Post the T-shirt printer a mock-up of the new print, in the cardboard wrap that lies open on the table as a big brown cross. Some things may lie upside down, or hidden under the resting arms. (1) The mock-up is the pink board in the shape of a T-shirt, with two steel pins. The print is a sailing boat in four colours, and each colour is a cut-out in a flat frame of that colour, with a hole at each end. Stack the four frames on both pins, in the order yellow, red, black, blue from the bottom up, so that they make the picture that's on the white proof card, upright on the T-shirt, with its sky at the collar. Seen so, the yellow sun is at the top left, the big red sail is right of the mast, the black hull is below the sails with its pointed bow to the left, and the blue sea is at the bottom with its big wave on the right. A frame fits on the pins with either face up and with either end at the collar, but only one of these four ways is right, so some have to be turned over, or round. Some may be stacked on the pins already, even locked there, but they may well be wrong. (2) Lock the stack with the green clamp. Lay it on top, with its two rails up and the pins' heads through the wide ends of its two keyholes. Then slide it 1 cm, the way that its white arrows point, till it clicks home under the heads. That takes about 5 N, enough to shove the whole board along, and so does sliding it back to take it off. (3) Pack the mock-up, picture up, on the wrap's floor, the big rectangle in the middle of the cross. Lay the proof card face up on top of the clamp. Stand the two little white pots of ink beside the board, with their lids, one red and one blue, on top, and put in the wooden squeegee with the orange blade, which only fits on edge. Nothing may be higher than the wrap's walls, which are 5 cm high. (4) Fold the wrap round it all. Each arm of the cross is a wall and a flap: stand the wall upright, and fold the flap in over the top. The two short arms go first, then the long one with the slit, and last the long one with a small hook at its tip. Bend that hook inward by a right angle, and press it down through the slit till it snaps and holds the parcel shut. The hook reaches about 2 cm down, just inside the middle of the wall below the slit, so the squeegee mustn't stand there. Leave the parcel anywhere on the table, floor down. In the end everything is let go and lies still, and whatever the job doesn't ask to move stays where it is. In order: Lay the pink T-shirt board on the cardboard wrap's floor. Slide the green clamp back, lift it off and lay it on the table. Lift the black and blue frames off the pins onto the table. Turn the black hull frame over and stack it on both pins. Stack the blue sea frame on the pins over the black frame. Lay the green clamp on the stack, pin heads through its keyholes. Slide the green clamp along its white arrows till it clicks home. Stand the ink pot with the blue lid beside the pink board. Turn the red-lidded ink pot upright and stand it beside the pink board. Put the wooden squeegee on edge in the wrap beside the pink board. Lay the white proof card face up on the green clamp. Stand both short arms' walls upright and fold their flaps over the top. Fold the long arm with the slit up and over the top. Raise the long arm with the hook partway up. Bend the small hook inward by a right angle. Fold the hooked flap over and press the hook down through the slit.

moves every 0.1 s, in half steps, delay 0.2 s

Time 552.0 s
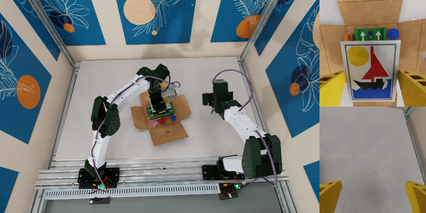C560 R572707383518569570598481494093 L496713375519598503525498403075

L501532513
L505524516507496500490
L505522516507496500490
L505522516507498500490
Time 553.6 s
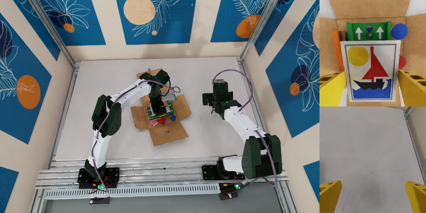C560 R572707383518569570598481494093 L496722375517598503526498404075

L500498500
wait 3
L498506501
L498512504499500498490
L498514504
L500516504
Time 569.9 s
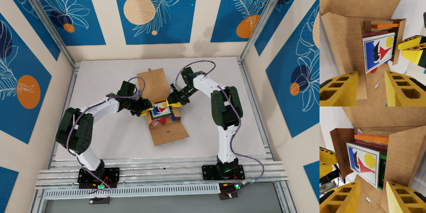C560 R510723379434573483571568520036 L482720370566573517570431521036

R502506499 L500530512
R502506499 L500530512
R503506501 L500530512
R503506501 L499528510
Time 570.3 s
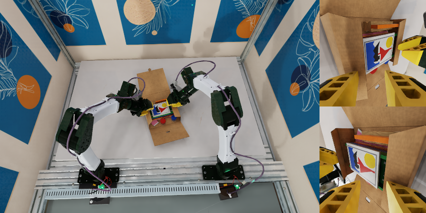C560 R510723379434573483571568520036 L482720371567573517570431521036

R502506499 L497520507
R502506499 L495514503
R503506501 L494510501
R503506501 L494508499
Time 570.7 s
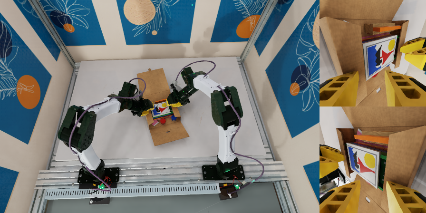C560 R510723379434573483571568520036 L483723372567572517569431520036

R502506499 L494508499
R502506499 L494508499
R502506499 L494508499
R503506501 L494506499
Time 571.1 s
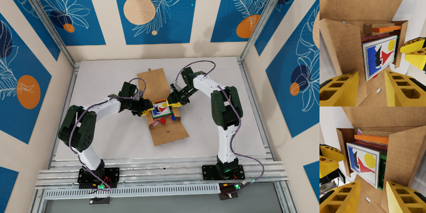C560 R510723379434573483571568520036 L483723372567572518570431519036

R503506501 L494506499
R502506499 L494506499
R502506499 L494506499
R502506499 L494506499
R503506501 L494506499
R502506499 L494506499
R502506499 L496506498
R503506501 L496504498
R503506501 L496504498
R503506501 L497504499
R502506499 L496504500
R502506499 L496504500
R502506499 L496504500
R503506501 L497504499
R503506501 L496504500
R502506499 L497504499
R502506499 L497504499
R499458498500500496500 L499454498497500507500
R495408496501500490500 L502406496496500509500
R497404488508492486500 L492388517506496499500
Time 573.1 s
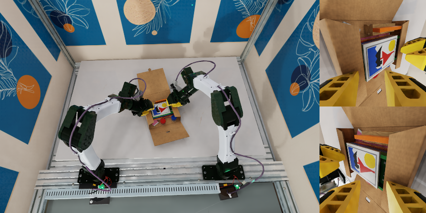C560 R511723379435574483571567520036 L483723372566573518571432520036

R490402473511484491500 L489376535519496481500
R486418455510478494500 L483382541526498470500
R486416447516474495500 L479374558535496462520
R486406455524472497500 L485364568545500455520
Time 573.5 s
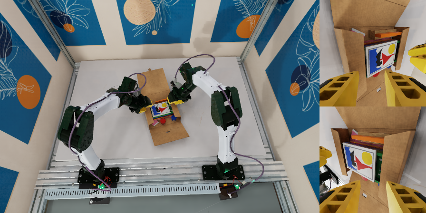C560 R513720378449584483580554526036 L477718375558579520575438525036

R484400463524474501500 L501362563549504453511
R485402460527474502500 L503362566555508452505
R485410457526472500500 L500364568558510453500
R485416460523476502500 L504368559555512456500
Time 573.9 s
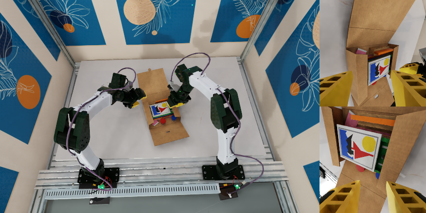C560 R514718374461590483580543542036 L470712385562571533568430523057

R487420452524472501500 L499374567561512458500
R491428447525470499500 L496382570565514457500
R491434451520476502500 L501394558560514463500
R489434452520474502500 L497412563561514465500
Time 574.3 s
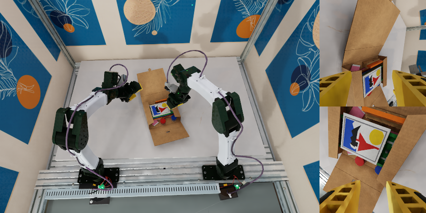C560 R514714370471595490576530557036 L465707395567557547559420512059

R490436454523474500500 L495426564563516468500
R490440454520476502500 L497430556557518470500
R488438454521476503500 L495444553556516472500
R489438460522476505500 L499448548560518475500
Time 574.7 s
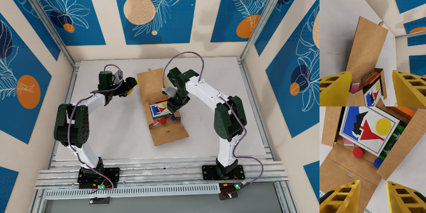C560 R515713366480598495571519568036 L461708404569545557554416501059

R489442460522476505500 L499460548561518477500
R485444460525476506500 L500476538555518478500
R483444461526476508500 L503480528549518481500
R482446464526476508500 L509482518548520482500
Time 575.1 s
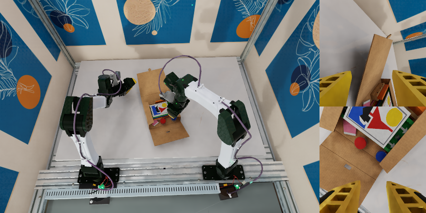C560 R517711359489599501561506579036 L456718413570533564550414490059

R481446477522482512500 L514456510543520485500
R483448473525478510500 L514434503538520486500
R483452466530474507500 L516412499535520488500
R482452452536466506500 L517416497529520487500
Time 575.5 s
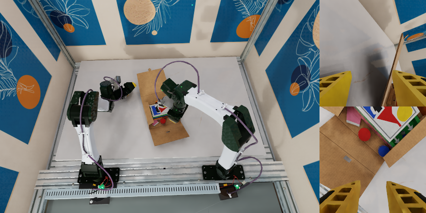C560 R517711356495599509551494586036 L455727416570527566549414483059

R482450452539464506500 L516424495526520489500
R484452458541464505500 L516428495523520488500
R483456461541466505500 L515434493521518489500
R483462461542466507500 L516442495519516493500
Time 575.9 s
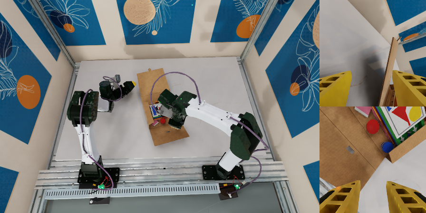C560 R518710347501597524531477592036 L456724416572522566547414478059

R483464461540466508500 L514450496516514495500
R484464463541468510500 L511460498512510497500
R482466464541468510500 L507468500511506498500
R481470462541470512500 L503476501507502500500
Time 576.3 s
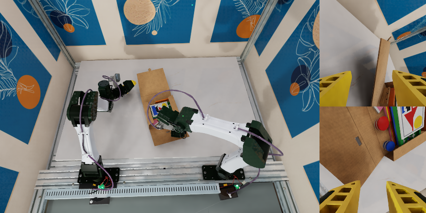C560 R519711340503590542509457590036 L457720415576516563542414471059

R482472467536474513500 L501482502
R481470474529480517500 L499488503
R481470481524486520500 L499496503
R482472483518490522500 L498504501
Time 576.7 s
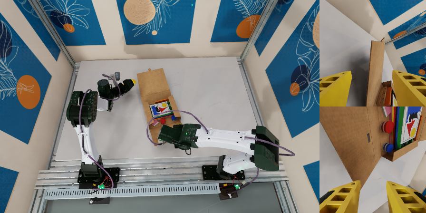C560 R520713334500581559489442580036 L458716415577513562541415467059

R480474482514490522500 L500508500
R480476482511492521500 L498508501
R480478479511492521500 L498508501
R482478478509490523500 L498508501
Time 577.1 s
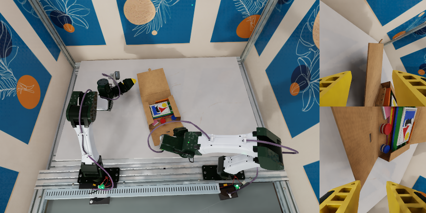C560 R520713332497575567483434573036 L458716416577513562541415467059

R484476482505494523500 L500508500
R483472487501498525500 L500508500
R480472491499500524500 L498508501
R479474489496500524500 L498506501
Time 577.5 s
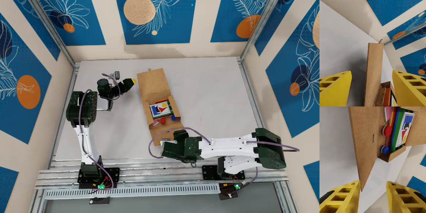C560 R520714331495570571479430568036 L458716416577513562541415467059

R481476488493500523500 L500506500
R483478487493500523500 L500504500
R484480489493500523500
R484486489493500519500
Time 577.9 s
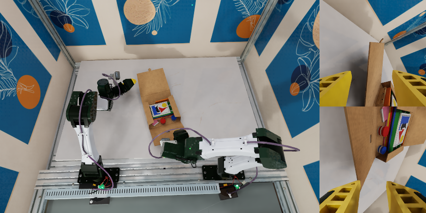C560 R520713331493569572480428567036 L458716415577514562541415468059

R488494491493500511500
R491500494494500506500
R493498497
R493496500
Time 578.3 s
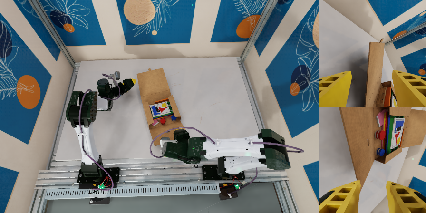C560 R519711330488570570485429569036 L458716415577514562541415468059

R496494500
R497494502
R497496502
R498496501
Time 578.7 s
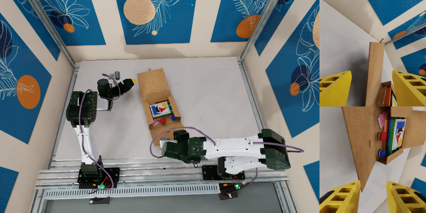C560 R518711329487571569486430570036 L458716416577514562542415468059

R499498503
hold
hold
hold
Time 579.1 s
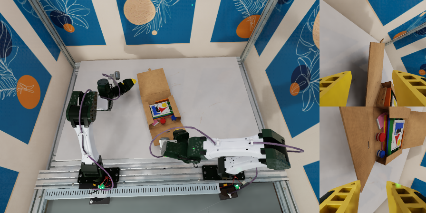C560 R518711329487571569487429570036 L458716416577514562542415468059

R504520495
R507540489
R509556499
R514568510501502494500
R506562532501502494500
R498554546
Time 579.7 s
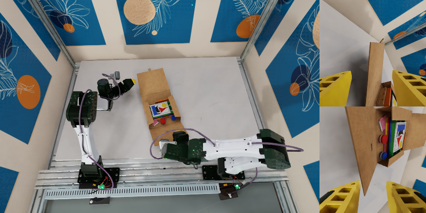C560 R517715329485571569488429570036 L458716416577514562542415468059

R496530547
R494508536501496494500
R493478537501494494500
R491456546500496493500
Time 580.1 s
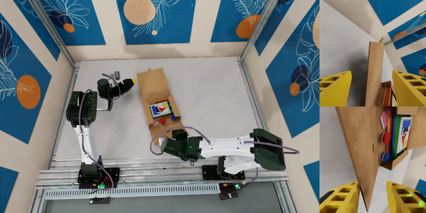C560 R517719335487570570490429570036 L458716416577514562542415468059

R486446546
R486450553500496496500
R491464557496494490500
R494474555497494488500
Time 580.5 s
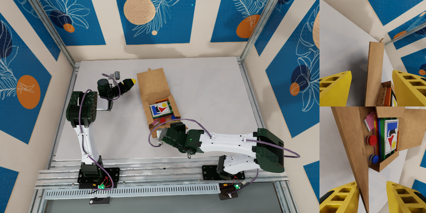C560 R514710343485569571492428569036 L458716416577514562542415468059

R490480563497494488500
R487486569498492489500
R485490568498494489500
R481496573499492494500
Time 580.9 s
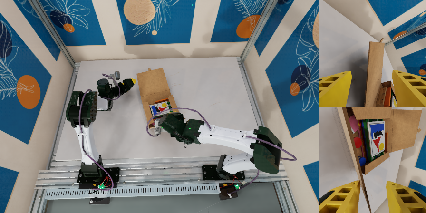C560 R512705353487570570491429569036 L458716416577514562542415468059

R474502580500492496500
R475504577499494498500
R473524573499494498500 L514504508499502498500
R473542571497494499500 L528506515498502497500
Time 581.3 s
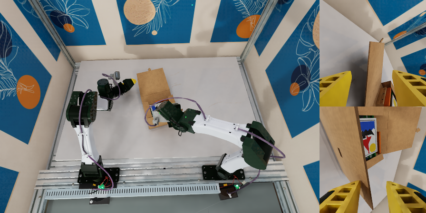C560 R510704364489571569489430570036 L458716416577514562542415468059

R477544561497494499500 L530508519
R481558545496494500500 L536512525495500496500
R484560527497492502500 L534522524492500495500
R487564517497494502500 L527526525491498496500
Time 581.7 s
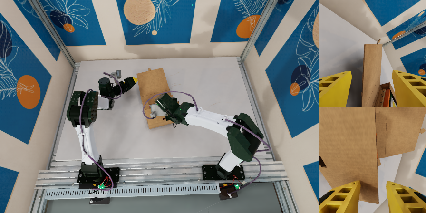C560 R508710373490573568488431572036 L461714417578512562541416465059

R493568511496494500500 L522526524491498496500
R499560506494496499500 L515524517491498496500
R503554501493496497500 L518524517489498497491
R505548497492496495500 L520526518489498497491
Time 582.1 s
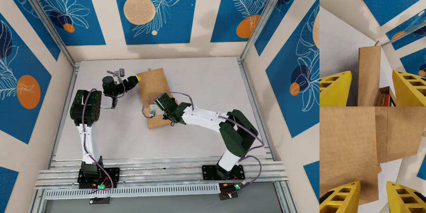C560 R505715376488571569489430570036 L465714420578512562541416465059

R507548496492496495500 L524526520489500497494
R509550495492496495500 L523528519489500497500
R510550494492496495500 L520530518489500497500
R510548494491496494500 L516530514489498497500
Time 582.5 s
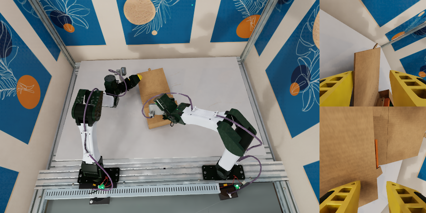C560 R505715376487571569489429570036 L467714422578512562540415465050

R510554494491496494500 L511530510489498497500
R511558491490496492500 L507530507489498497500
R511558491490496492500 L506528506490500499500
R513554490490496492500 L506528506490500499500
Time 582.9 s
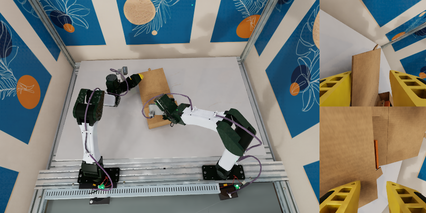C560 R504716377487570570490429570036 L468714423577512562540415466050

R513550490490496492500 L506528506492500498500
R513548490490496492500 L505524504492500498500
R514548489490496492500 L504516502
R514548489490496492500 L501504502
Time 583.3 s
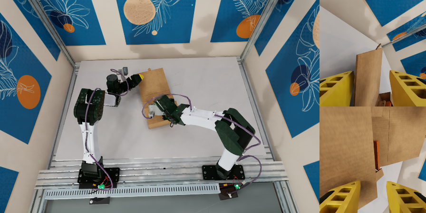C560 R504717377487570570490429570036 L469717423577513562540414469050

R513542490490496492500 L501494502
R510528494492498495500 L501496502
R507514496495498496500
R507510496
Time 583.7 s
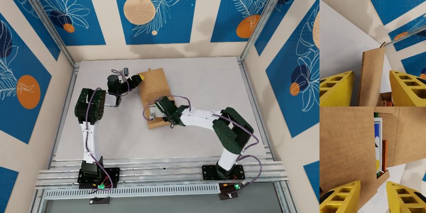C560 R505722376487573568487431571036 L469718423577514562540413470050

R506510494
R506510494
R507510496
R507510496
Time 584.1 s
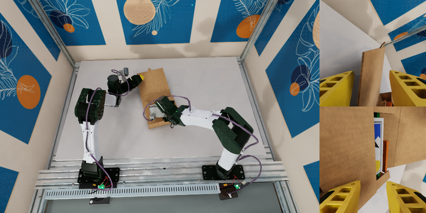C560 R505722376487573567486431571036 L469718423577514562540413470050

R506510494
R506510494
R506510494
R506510494
R506510494
R506510494 L506476482514500510500
R506510494 L509452466524502520500
R506510494 L512444450535504530493
R506510494 L511428446544506534493
R507510496 L510424447551506537492
R506510494 L509432445552508538495
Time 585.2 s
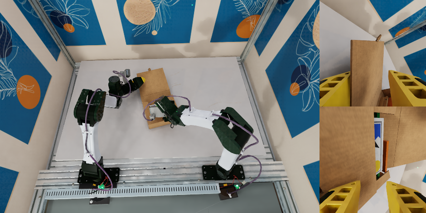C560 R505722376487573567486431571036 L471716419577516562546419464046

R506510494 L511436442553508540494
R506510494 L512440439553510540500
R507510496 L512446436553510540494
R506510494 L514452435553512540500
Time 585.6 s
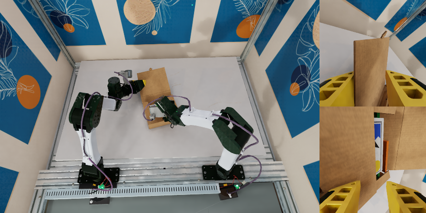C560 R505722376487573567486431571036 L473710411576517563559441446037

R506510494 L513456433554512542494
R507510496 L513462431554512542500
R506510494 L512466432550512539500
R506510494 L512470436545510535500
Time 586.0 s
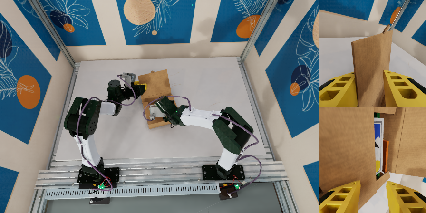C560 R505722376487573567486431571036 L475706403575518563565466432030

R507510496 L509474445540510530500
R506510494 L505478459529508520500
R506510494 L506480464527506516500
R506510494 L506480464523506514500
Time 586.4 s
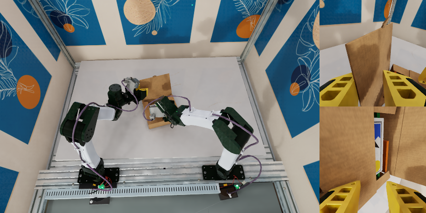C560 R505722376487573567486431571036 L477705397575519563566488426030

R506510494 L506480461523508514500
R506510494 L507476463523508511500
R506510494 L507476463523508511500
R506510494 L508476460523508511500
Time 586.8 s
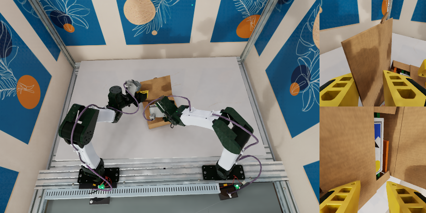C560 R505722376487573567486431571036 L477705394574520564566497425030

R506510494 L508476464520508509500
R507510496 L507476470516508507500
R506510494 L506476475514508503500
R506510494 L506476475513508502500
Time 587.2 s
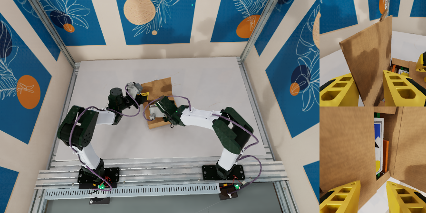C560 R505722376487573567486431571036 L477705392574520564565504424030

R506510494 L506476475512508500500
R506510494 L506476475510508501500
R507510496 L505476481509506499500
R506510494 L503478489508504497500
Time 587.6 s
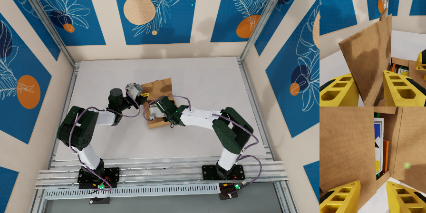C560 R505722376487573567486431571036 L478705390574520564564507423030

R506510494 L501490494
R506510494
R506510494
R506510494
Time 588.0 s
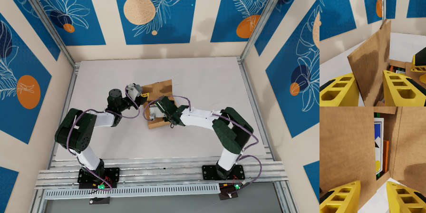C560 R505722376487573567486431571036 L478702389575517564563509423030

R506510494
R506510494
R506510494 L498504501
R506510494 L498504501
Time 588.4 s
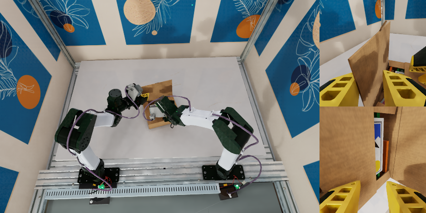C560 R505722376487573567486431571036 L478702389576516563562509422030

R506510494 L498504501
R506510494 L498504501
R506510494 L498504501
R506480494 L477506500
R506450494 L454504498
R506430494 L444506497496498500500
R499416498503510512500 L430496496
R487402506512520530500 L425488492
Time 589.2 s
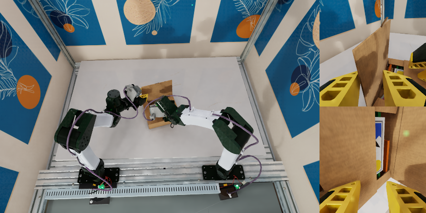C560 R506722375489576564484435574036 L474704388576518563563507422030

R476390515519530547500 L439490462494510499500
R469380522523536556500 L457494435489522497500
R470390523523530549500 L484500440487522498500
R470386528524532551500 L490502431486526497540
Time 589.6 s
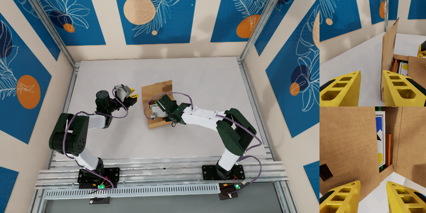C560 R508719374489577563493436576036 L464701386576515563563507423030

R468380529528534556500 L486508424482526497540
R468382529529528550500 L484514437483520499540
R465370531532530555500 L492510460486512500525
R463368532532532560500 L498516482487508501514
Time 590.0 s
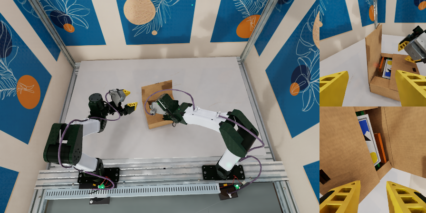C560 R507716374487574566514436575036 L461698375584514552552504415079

R463364532533536564500 L496522490487502501500
R462358530533538569500 L495520496489500502500
R463354528533538572500 L493518497489498502500
R463352528532538574500 L494516499489498502500
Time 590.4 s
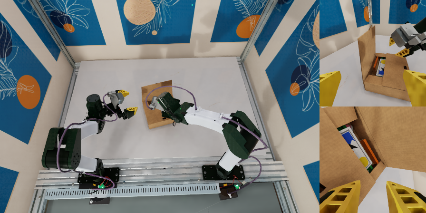C560 R506711376484569571535437569036 L462698373586514549549503413092

R463348528533538576500 L496512500492498503500
R466362525530528564500 L497506499
R467358523530528564500
R467352523530530568500 L499494503
